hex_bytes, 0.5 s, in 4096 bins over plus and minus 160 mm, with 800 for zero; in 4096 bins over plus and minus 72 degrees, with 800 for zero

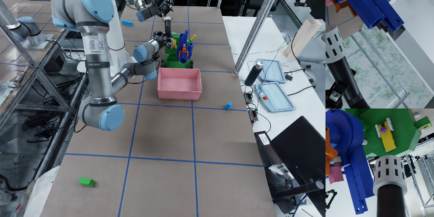R 40 616 999, 53 16 83, -77 -31 56, 37. L 37 537 1133, 36 3 -93, 75 -61 26, 48. Camera 1012, 0 82 57, 100 0 0

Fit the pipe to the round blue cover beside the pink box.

90576D6FF8268887D1FFD800800800800800800736
